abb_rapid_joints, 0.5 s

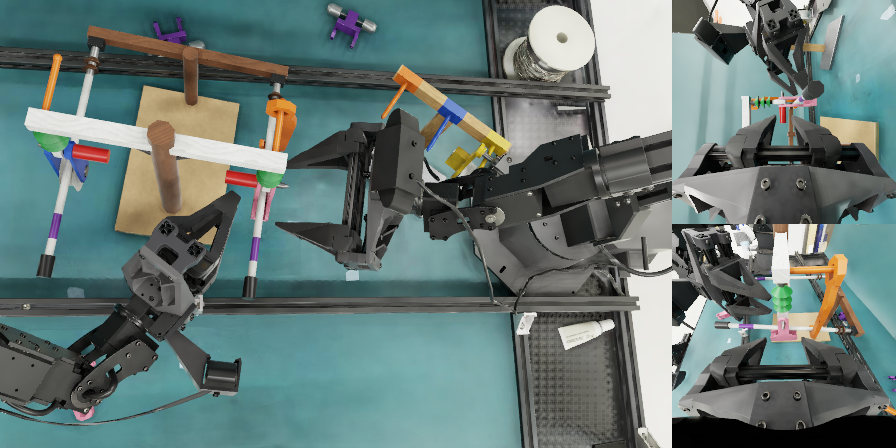R joints 8 -16 60 -137 22 148, -1 -101 144, 12 88 -46, 99 -14 0, 62. L joints -28 26 14 94 78 -43, -28 -29 171, 77 -63 -9, -11 2 -99, 26. Camera -171 -3 758, 22 -22 -95, -3 -97 22
T_ROB_R: MoveAbsJ [8.1,-16.5,60.5,-137.1,21.6,148.0], vmax, fine, tool0;
T_ROB_R: g_MoveTo 62.2;
T_ROB_L: MoveAbsJ [-27.6,26.4,14.3,93.9,78.4,-43.5], vmax, fine, tool0;
T_ROB_L: g_MoveTo 25.8;

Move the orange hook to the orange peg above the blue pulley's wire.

T_ROB_R: MoveAbsJ [17.3,-15.5,63.2,-124.4,32.1,129.8], vmax, fine, tool0;
T_ROB_R: g_MoveTo 56.5;
T_ROB_L: MoveAbsJ [-27.0,16.6,13.8,97.7,66.1,-34.5], vmax, fine, tool0;
T_ROB_L: g_MoveTo 26.1;
